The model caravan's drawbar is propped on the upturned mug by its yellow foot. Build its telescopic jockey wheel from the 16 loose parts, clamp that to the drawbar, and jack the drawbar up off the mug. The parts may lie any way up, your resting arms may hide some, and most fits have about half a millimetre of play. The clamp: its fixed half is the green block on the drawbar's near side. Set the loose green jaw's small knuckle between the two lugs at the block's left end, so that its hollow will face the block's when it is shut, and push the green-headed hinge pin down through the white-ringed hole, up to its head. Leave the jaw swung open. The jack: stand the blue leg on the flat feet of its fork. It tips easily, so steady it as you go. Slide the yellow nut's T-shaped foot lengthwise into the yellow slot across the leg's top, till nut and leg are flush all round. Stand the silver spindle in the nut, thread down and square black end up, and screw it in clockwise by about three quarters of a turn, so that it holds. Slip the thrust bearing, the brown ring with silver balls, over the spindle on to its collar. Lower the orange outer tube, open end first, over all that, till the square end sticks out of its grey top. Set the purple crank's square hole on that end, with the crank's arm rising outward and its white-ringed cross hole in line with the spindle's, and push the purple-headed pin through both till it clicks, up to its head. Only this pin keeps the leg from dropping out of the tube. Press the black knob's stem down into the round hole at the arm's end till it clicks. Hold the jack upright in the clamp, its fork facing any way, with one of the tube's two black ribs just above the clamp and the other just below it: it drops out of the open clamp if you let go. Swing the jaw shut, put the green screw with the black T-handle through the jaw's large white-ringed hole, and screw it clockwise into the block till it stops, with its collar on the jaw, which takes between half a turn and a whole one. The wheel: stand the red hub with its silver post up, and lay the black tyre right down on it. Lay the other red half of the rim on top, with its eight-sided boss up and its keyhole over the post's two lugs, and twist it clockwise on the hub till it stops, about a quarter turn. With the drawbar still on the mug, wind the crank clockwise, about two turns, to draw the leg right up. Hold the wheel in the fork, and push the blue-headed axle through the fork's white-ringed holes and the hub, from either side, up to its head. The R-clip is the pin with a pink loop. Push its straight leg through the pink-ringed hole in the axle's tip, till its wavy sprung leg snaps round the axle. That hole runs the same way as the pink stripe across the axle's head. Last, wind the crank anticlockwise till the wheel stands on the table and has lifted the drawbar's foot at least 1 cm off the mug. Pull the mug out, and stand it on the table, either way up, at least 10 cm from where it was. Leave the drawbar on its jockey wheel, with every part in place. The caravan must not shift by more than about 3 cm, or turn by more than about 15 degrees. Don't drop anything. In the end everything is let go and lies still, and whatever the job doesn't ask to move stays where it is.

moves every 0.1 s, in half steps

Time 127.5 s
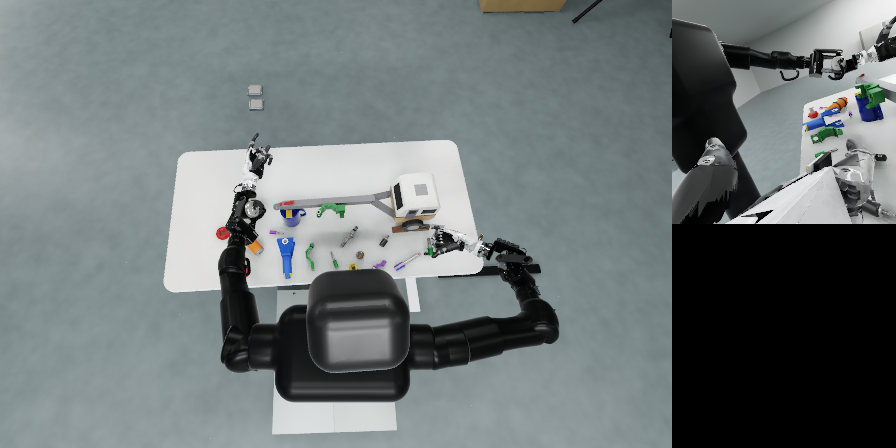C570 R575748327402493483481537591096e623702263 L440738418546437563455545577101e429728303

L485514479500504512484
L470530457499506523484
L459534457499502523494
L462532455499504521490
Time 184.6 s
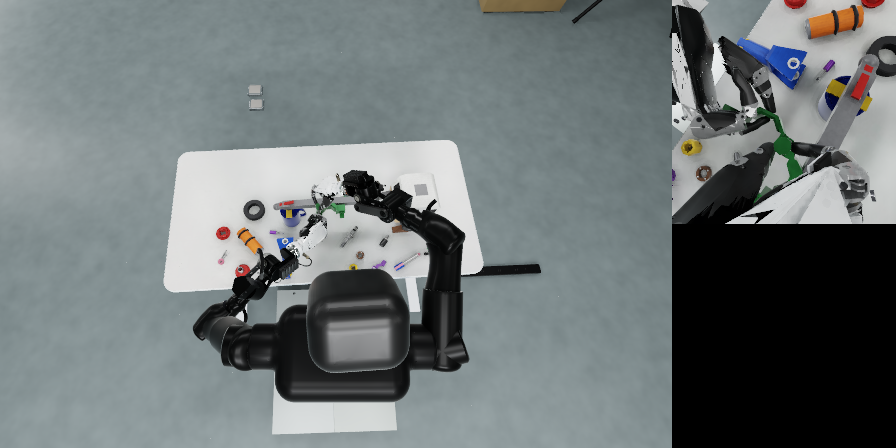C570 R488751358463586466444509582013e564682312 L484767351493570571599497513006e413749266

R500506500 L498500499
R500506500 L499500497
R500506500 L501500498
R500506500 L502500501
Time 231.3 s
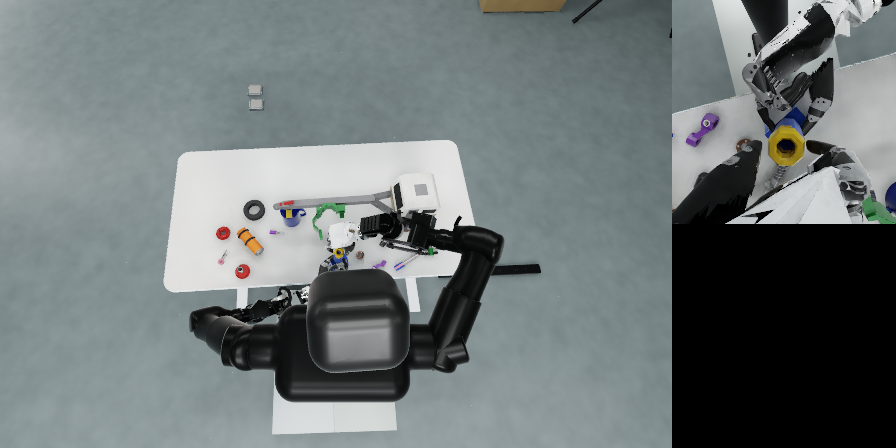C570 R508763323497596473402503520040e586681307 L506783324525524594596502474032e409745266

R501458524505504503500
R504466531508506503500
R509502541516512505496
R511534550521516508500
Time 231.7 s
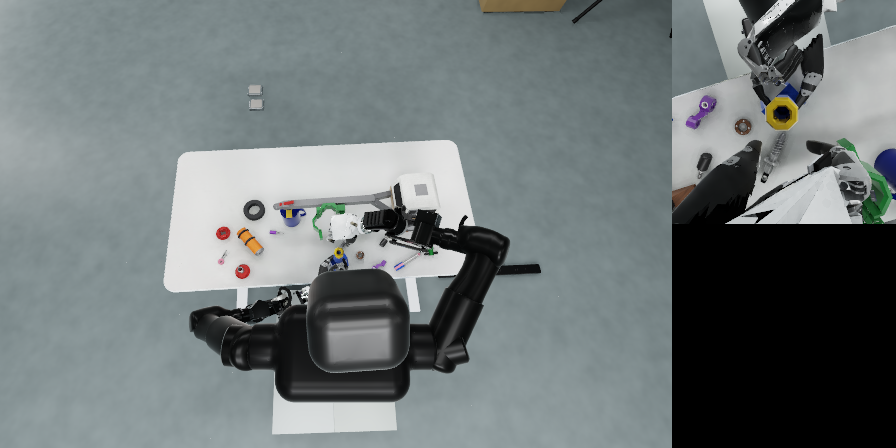C570 R508758330494598481403499525040e588679305 L506783324525524594596502474032e409745266

R511538531513514506500
R512538529513514506500
R513546539519518507500
R514544530515516507500
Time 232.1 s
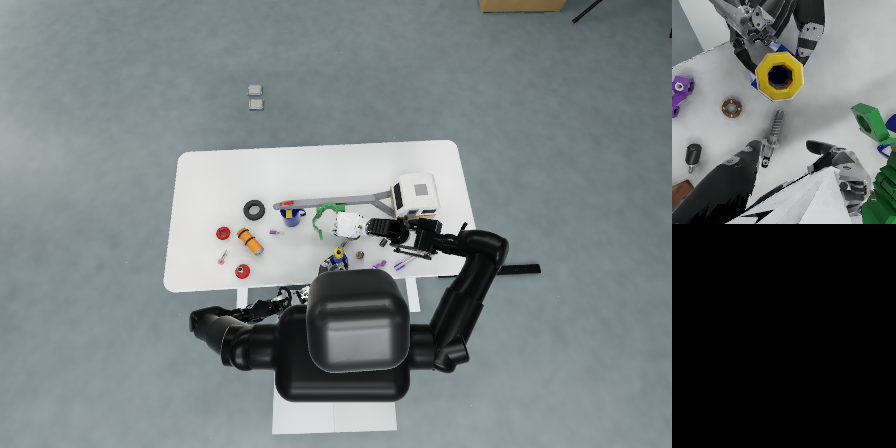C570 R512768338488599496407491536040e591686305 L506783324525524594596502474032e409745266

R513542527516516508492
R517548537521520508492
R513538520512514508500
R514536519513514506500
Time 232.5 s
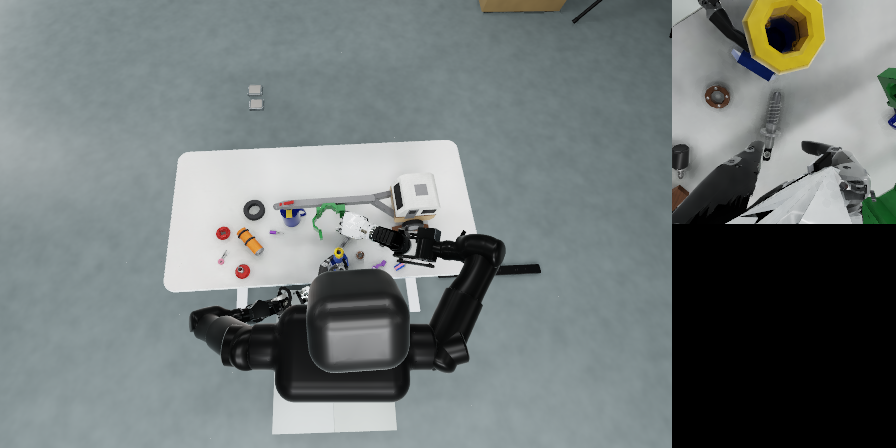C570 R515776344484598510412481544033e592693305 L506783324525524594596502474032e409745266

R518536531521520508500
R515532517513514506500e508544495
R514526511511512505500
R517522518514514504500
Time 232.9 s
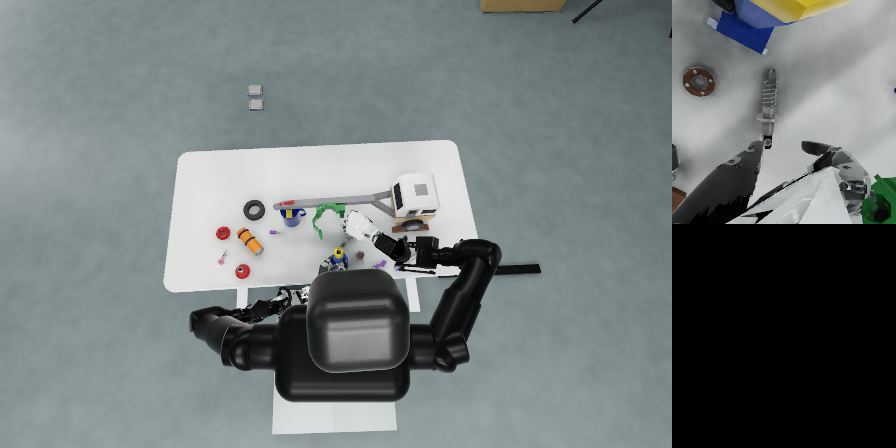C570 R518782349483596524418473550033e594701305 L506783324525524594596502474032e409745266

R516526515511514505500
R510518511508510505500
R506518506505506503500e509536489
R502516504503504502500e510536488
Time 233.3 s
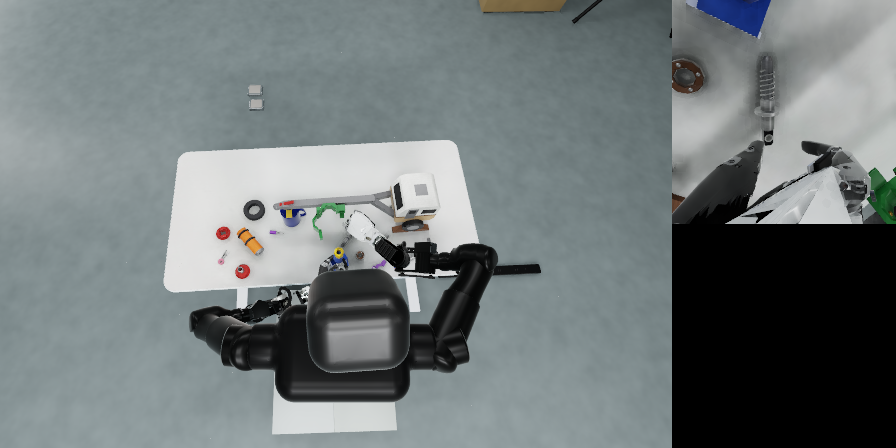C570 R520786351482593531422467553033e594707304 L506783324525524594596502474032e409745266

R507520500
R506516502502504501500
R501510506
R501512503502502501500e508528488
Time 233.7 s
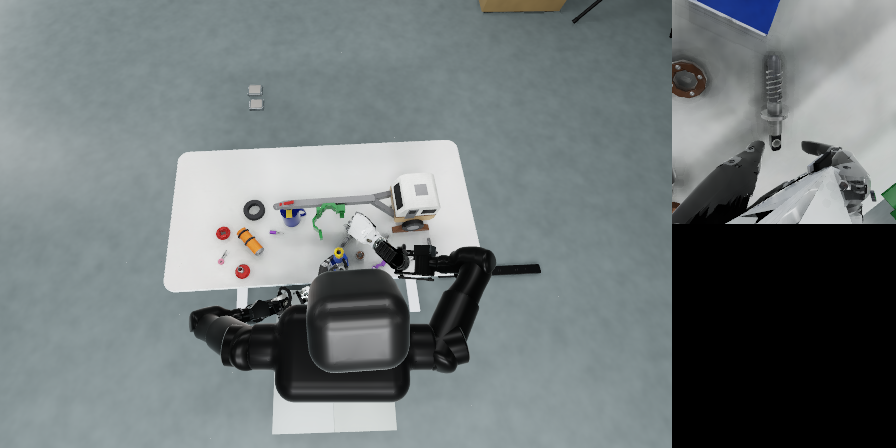C570 R520788351482593532423466554033e595711302 L506783324525524594596502474032e409745266

R501508503e510530485
R507514497
R506506502
R502498504
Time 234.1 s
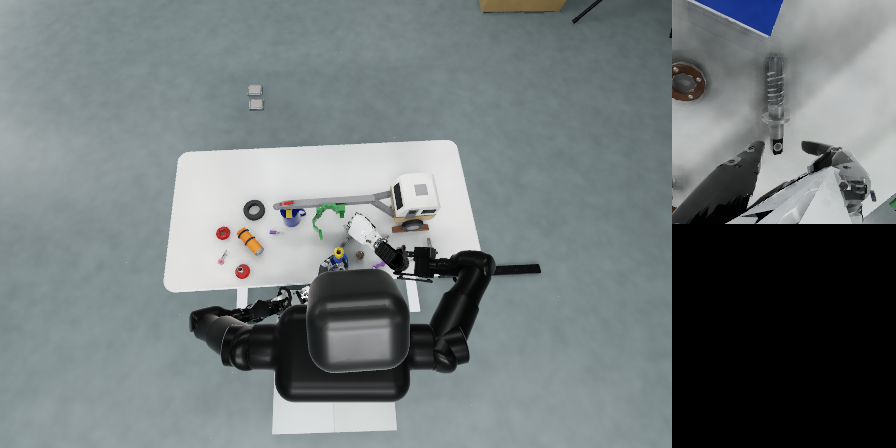C570 R521790351482593532423467554033e596714301 L506783324525524594596502474032e409745266

R501498503
R501498503
R501496503
R501496503
R500496504
R500496504
R501496503
R501498503
R501498503
R501496503
R500508504501502503500
R501518506
R501514503
R499512502502502501500
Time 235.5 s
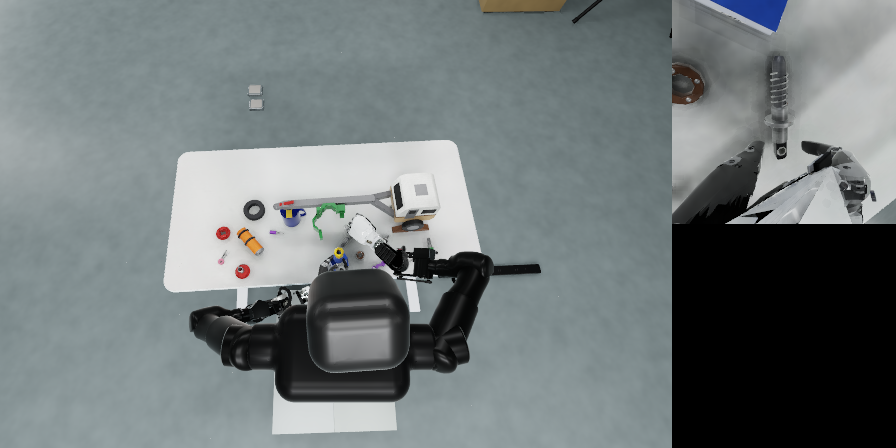C570 R521793351482593532423466555032e595716301 L506783324525524594596502474032e409745266

R498512503e501524491
R499514502e502524489
R501516498
R500514500
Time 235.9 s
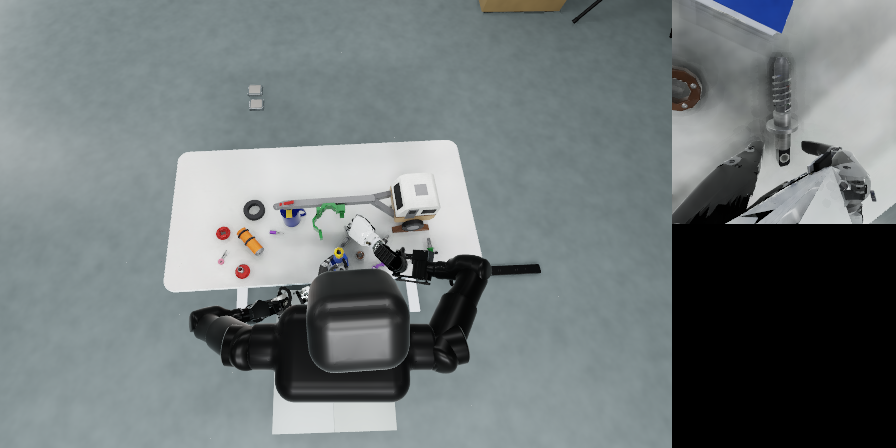C570 R521795351482593533424466555032e595719299 L506783324525524594596502474032e409745266

R499510502
R499510502
R499506502501500503486
R499500502501500503486
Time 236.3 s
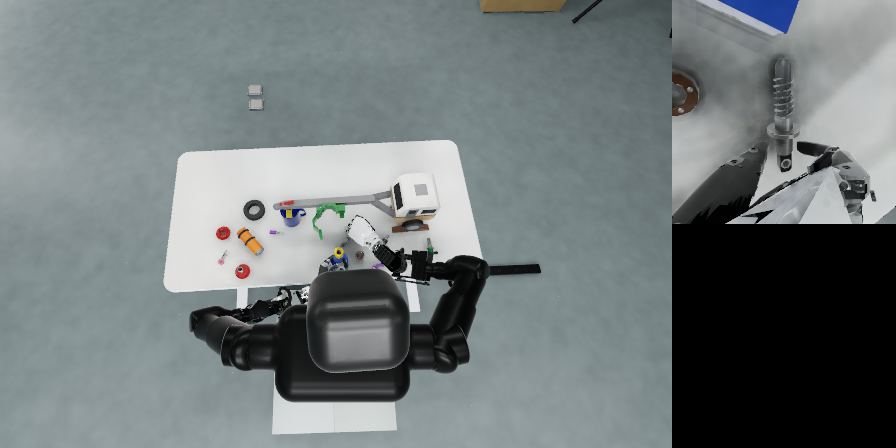C570 R521797351482592533424465555025e594721299 L506783324525524594596502474032e409745266

R499500502500500500494
hold
hold
hold
R501498503502500501493
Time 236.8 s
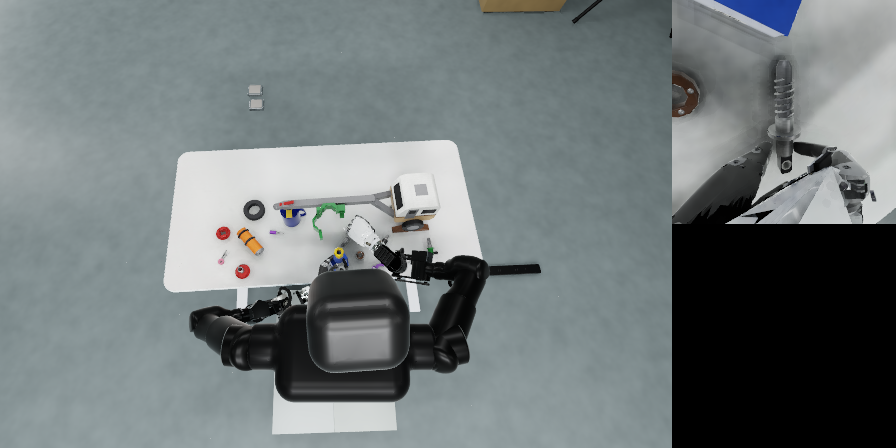C570 R521797351482593533424465555017e594721299 L506783324525524594596502474032e409745266

R499498502502500501493
hold
hold
hold
R502498501500502500489
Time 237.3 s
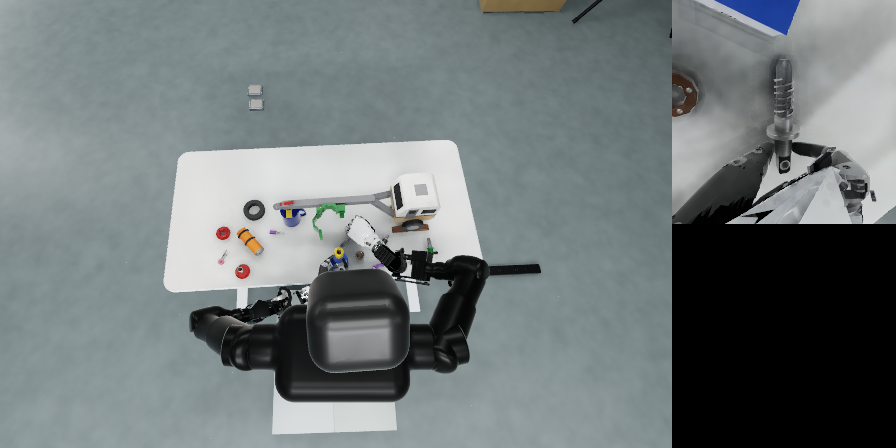C570 R521797352481592534424465554015e594721299 L506783324525524594596502474032e409745266

R500498500500502500489
R498500499499500502489
hold
hold
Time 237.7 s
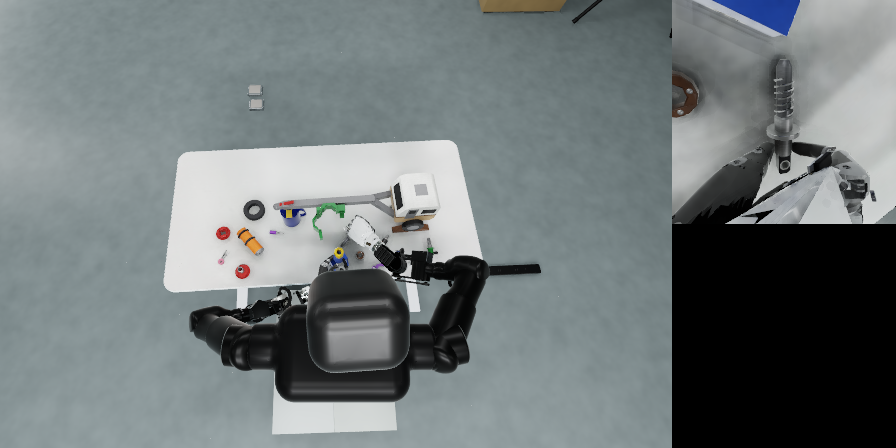C570 R521797351481592533424465555015e594721299 L506783324525524594596502474032e409745266

hold
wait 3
R502480501
R502460501
R500450500499502502490
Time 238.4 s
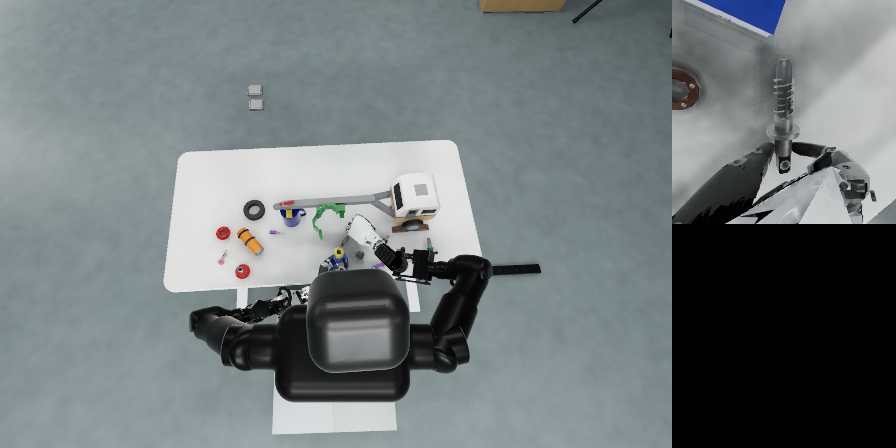C570 R521794351481593533424465555015e596719299 L506783324525524594596502474032e409745266

R500452496496504502490
R498458489485510509490
R498464485476516515490e522494483
R498468480473516516490e525502480
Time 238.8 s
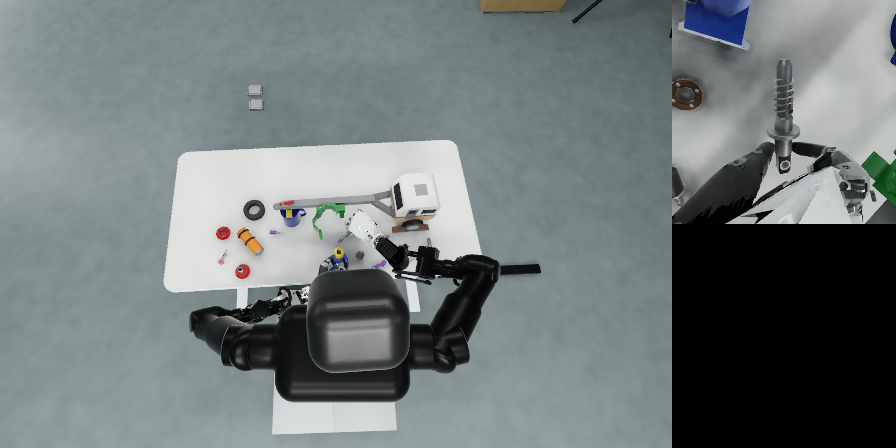C570 R519784349475594523433466566015e599715298 L506783324525524594596502474032e409745266

R501480472470516517490
R498476473472516518490
R499474476473516516490
R499472476473516516490
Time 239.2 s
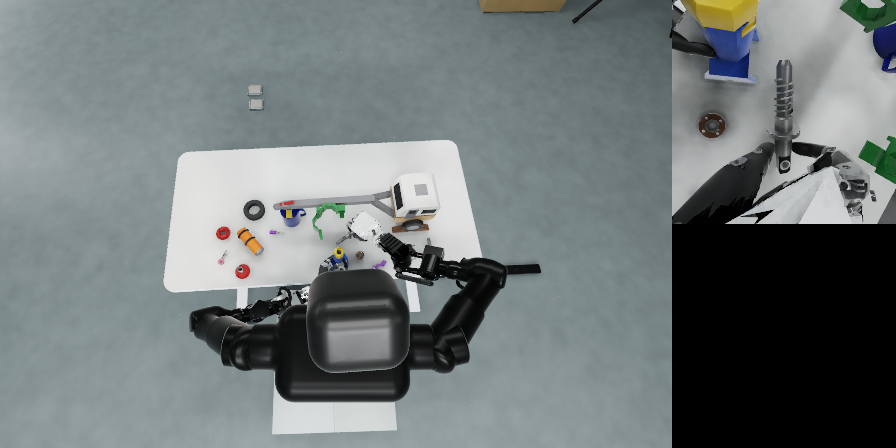C570 R518779344466594508444473578015e603714295 L506783324525524594596502474032e409745266

R501472477473516516490
R501472477473516516490
R500474478472516518490
R500474478472516518490
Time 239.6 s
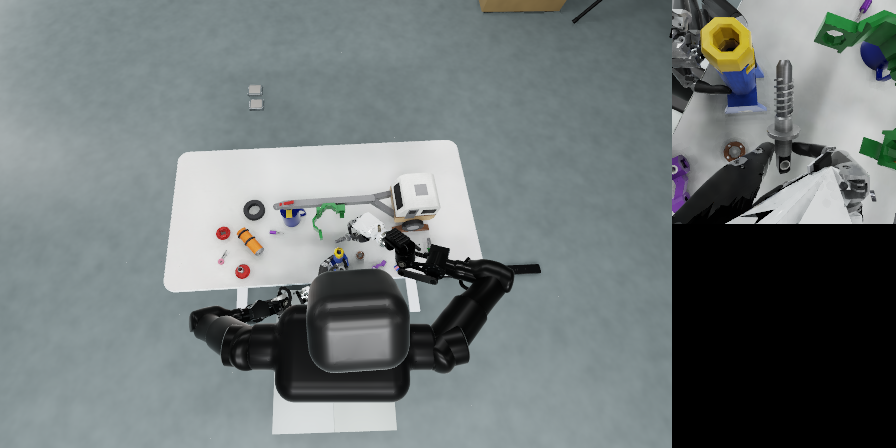C570 R517772339451587492459485590015e605712293 L506783324525524594596502474032e409745266

R502474478471516515490
R502476478473516516490
R501476479473516516490
R501478479472516518490
